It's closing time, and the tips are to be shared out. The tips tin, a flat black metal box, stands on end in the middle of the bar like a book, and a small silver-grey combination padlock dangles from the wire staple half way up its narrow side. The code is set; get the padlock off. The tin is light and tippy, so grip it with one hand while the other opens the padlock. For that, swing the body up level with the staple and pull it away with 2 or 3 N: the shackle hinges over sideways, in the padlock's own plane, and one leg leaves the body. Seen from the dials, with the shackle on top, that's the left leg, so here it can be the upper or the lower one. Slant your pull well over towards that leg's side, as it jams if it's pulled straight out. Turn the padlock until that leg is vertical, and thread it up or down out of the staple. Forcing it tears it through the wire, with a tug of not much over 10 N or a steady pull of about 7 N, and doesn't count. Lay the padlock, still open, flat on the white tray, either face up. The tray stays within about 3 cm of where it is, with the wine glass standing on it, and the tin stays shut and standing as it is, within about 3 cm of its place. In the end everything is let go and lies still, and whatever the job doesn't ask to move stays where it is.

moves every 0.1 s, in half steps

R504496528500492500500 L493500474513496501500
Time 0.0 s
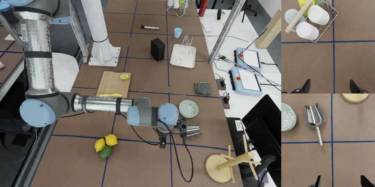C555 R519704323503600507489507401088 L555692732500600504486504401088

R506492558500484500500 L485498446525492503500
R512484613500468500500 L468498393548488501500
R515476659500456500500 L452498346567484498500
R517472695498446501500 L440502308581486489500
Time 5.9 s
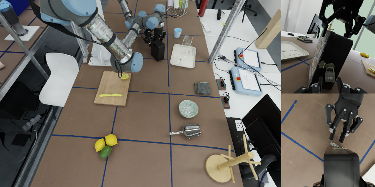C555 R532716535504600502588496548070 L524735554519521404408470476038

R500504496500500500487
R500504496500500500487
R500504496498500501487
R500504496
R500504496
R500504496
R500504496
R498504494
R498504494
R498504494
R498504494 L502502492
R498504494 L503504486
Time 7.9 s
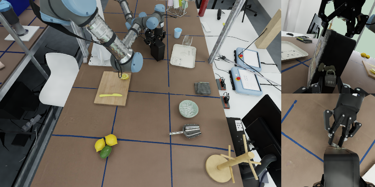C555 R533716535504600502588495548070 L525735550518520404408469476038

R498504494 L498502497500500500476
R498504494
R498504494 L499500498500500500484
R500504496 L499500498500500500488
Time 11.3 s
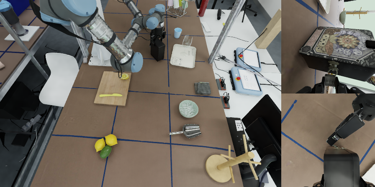C555 R533716535504600502588496548070 L520731550471527408505405470026

R498504497 L497496502529486569490
R498504497 L497494502528484570490
R498502497 L497494502526484571490
R498502497 L498494501522484562490
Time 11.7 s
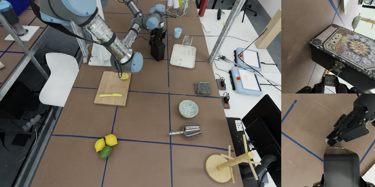C555 R533716535504600502588496548070 L519731550468529410534415461026

R498502497 L498496501518486555490
R498502497 L501498502512490537490
R498504497 L501498502508494523490
R498504497 L501498502504496514490
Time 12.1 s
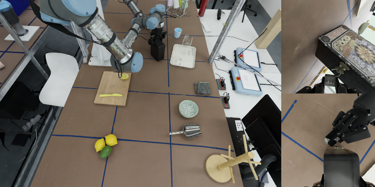C555 R533716535504600502588496548070 L519731550467529410550425458026

R498502497 L501500502502498506490
R498502497
R498502497
R498502497
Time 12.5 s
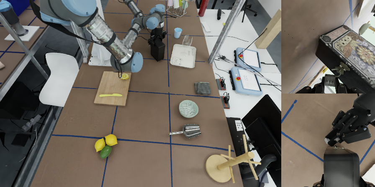C555 R533716535504600502588496548070 L519731550467528410552426458026

R498504497
R498504497
R498502497
R498502497
R498502497
R498502497
R498502497
R498502497500500500518 L500500500497502495490
R498502497500500500518 L500500500493502493490
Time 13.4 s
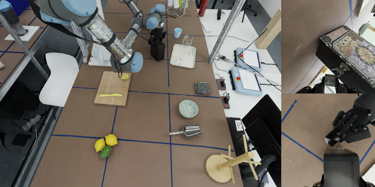C555 R533716535504600502588496548070 L519731550467528410552425458026

R498502497500500500518 L500502500485506484490
R498504497500500500518 L500502500480506475490
R499502498498500501515 L500506500474510462490
L497510499471510450490
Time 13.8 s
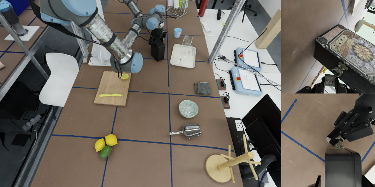C555 R532717535504600502588496548087 L519731550468525409545419462026

L499512498470510441490
L499514498468510435490
R501496502 L501514497469508432490
L502514496469508432490
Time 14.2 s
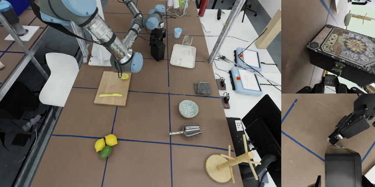C555 R532717535503600501588496548087 L520732550470521407518406473026

L502510496469506437490
L504506495473504442490
L502498496479502456490
L502490496486502471490
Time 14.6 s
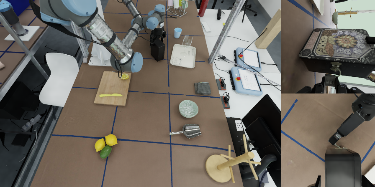C555 R532717535503600501588496548087 L521733550473517405494402484026

L501484497492502484490
L501478497496502493490
L501476497
L503476498
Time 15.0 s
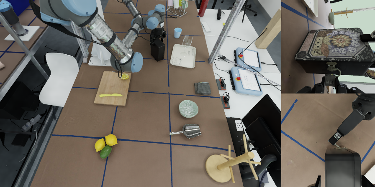C555 R532717535503600501588496548087 L521731550473516405489402486026

L502482499
L501488497
L499492498
L499494498
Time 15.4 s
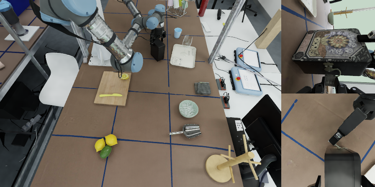C555 R532717535503600502588496548087 L521730550473516405489402486026

L499496498
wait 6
R498482501 L502482511496496498490
R498464501 L502466522491490494490
R498428501 L502444541477472491490
R501398502 L500426557466452488490
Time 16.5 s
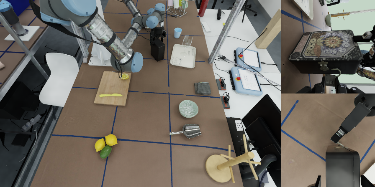C555 R532713534503600501588497548087 L521726552478513403488401489026

R501374494 L491414576456432487490
R502362485 L485406592449416487490
R502372454 L482406606447404491490
R501386426 L481410616447398495490
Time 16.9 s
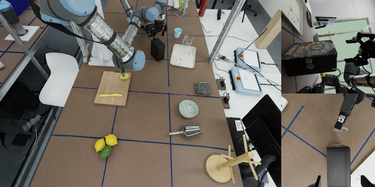C555 R532698532503600501588496548087 L520715561510493401484401505026

R501414397 L484420621449394506490
R499442375 L487432622452392514490
R500462361 L497448615454390524490
R501474355 L503462609454390532490
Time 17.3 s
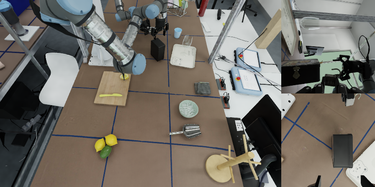C555 R533690519503600502588496548087 L518705575551474418482404519026

R500482370 L513480596455392540490
R499488387 L521494586454394548490
R499492420 L530508571453398556490
R499496449 L538516556449402561490
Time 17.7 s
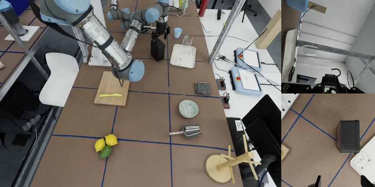C555 R533688505503600502588496548087 L522702585585473455487406532026

R499498472 L546526542447408566490
R500498486 L553532531445412570490
R501498494 L562540520441418575490
L570544510438422577490
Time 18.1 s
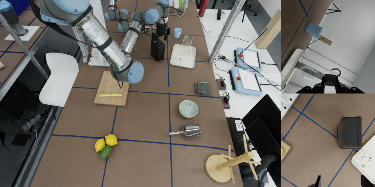C555 R533688502503600502588496548087 L528705591600493495496413550026

L585552496435432581490
R500500504 L596560484433438585490
R500500504 L616568467430452591490
R500500504 L632578454428462593490
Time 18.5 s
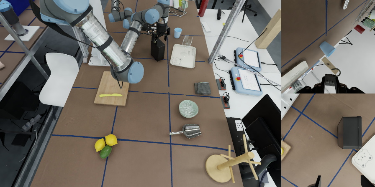C555 R533688501503600502588496548087 L538711591595524519505428570026

R500500504 L649586437428480595490
R500500504 L664590423429494594490
L673594410433514592490
L679596401435530588490
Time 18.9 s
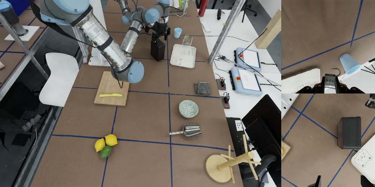C555 R533688502503600502588496548087 L559724583572568511523461589026

L677596398439548583490
L672596398441562580490
L646584413449566570490
L621572426459566562490
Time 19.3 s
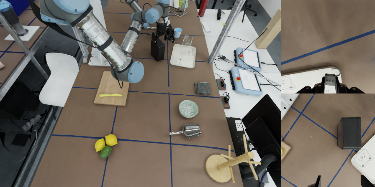C555 R533688502503600502588496548087 L579737570544587479549496587026

L596560442472552549490
L576556452483536537490
L558552461494520528490
L545550467500508519490
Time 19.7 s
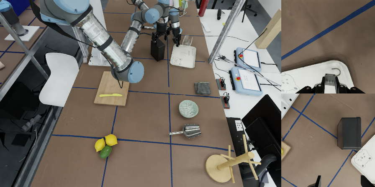C555 R533688502503600502588496548087 L589744564524591465563513577026

L528536477503504512490
L518524487504500507490
L509514492
L505506497
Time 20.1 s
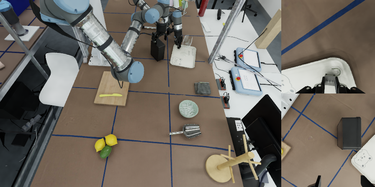C555 R533688502503600502588496548087 L592748562520592466563514577026

L503504498
hold
hold
hold
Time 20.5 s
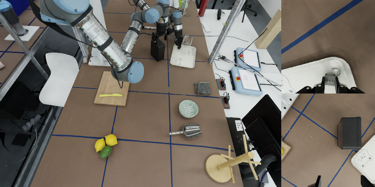C555 R533688502503600502588496548087 L592748562520592467562514577026

hold
hold
hold
L498500501498502501515
L498502501498502501515
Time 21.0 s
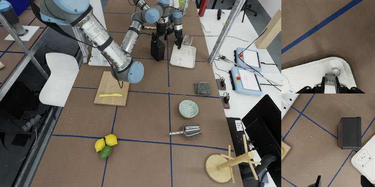C555 R533688502503600502588496548087 L592748562520592467563514577026

L498496501500500500515
L499488503500500500515
L495460510500500500514
L490436518
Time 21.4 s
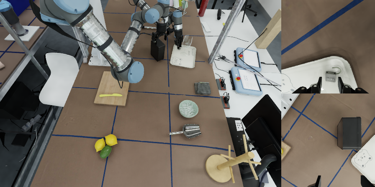C555 R533688502503600502588496548087 L592746562519592466563515576040

L484402531
L481372538
L480372539
L480380536
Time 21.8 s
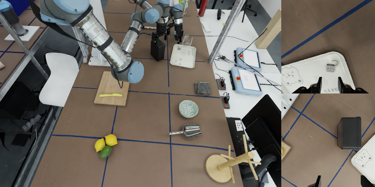C555 R533688502503600502588496548087 L590733565519592466563515576040

L484414527
L490446518
L493470511
L497486507
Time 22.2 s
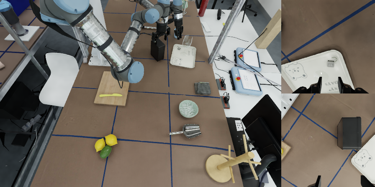C555 R533688502503600502588496548087 L589725568519592466563515576040

L499494506
L500498504
hold
hold
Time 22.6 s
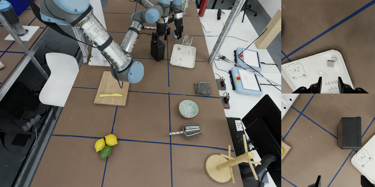C555 R533688502503600502588496548087 L589724568519592466563515576040

hold
hold
hold
hold
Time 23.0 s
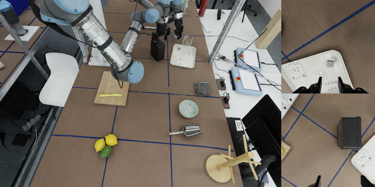C555 R533688502503600502588496548087 L589724568519592467563515576040

hold
hold
hold
hold
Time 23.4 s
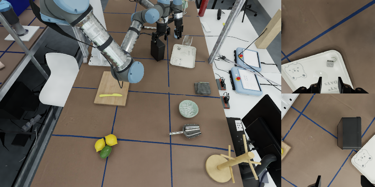C555 R533688502503600502588496548087 L589725568519592467563515576040

hold
hold
hold
hold
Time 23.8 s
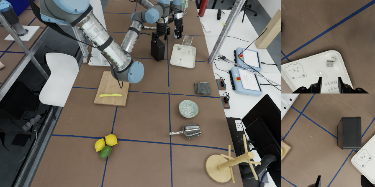C555 R533688502503600502588496548087 L589725568519592467563515576040

done
